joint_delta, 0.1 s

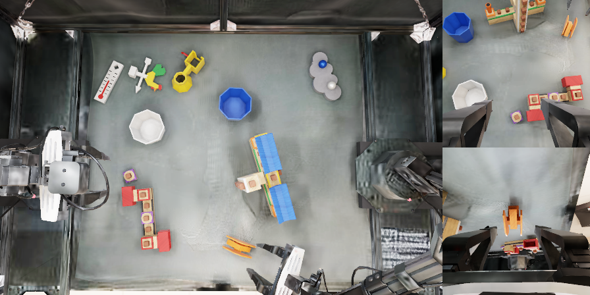R joints 47 16 24 -54 47 -73, -217 -86 70, 23 59 -77, -93 38 1, 56. L joints -4 -48 39 3 64 -5, -5 237 269, 0 -57 -82, -100 0 0, 56. Camera -8 10 864, 10 -1 -100, 1 -100 1

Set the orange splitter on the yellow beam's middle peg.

R496490503498506498501 L498501497502500498501
